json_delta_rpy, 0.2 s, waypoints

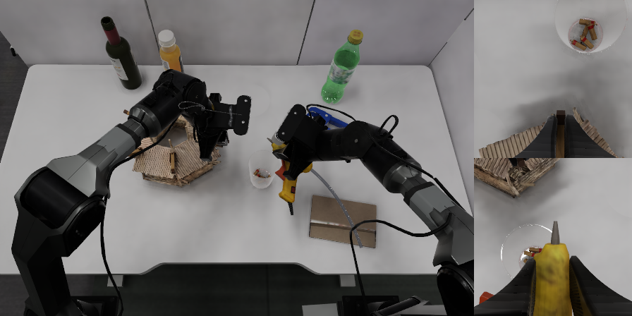R 334 -105 173, 32 52 -79, 87 -49 3, 23. L 367 25 150, 9 -27 -96, -98 13 -13, 6. Camera -5 -8 859, 42 0 -91, 1 -100 0

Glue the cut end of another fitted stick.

{"right": {"rotation": {"roll": 0.0, "pitch": 0.1, "yaw": 0.0}, "grip": 0.00}, "left": {"position": {"x": -0.1, "y": -1.9, "z": -6.3}, "rotation": {"roll": -0.1, "pitch": 0.1, "yaw": 0.4}, "grip": 0.00}}
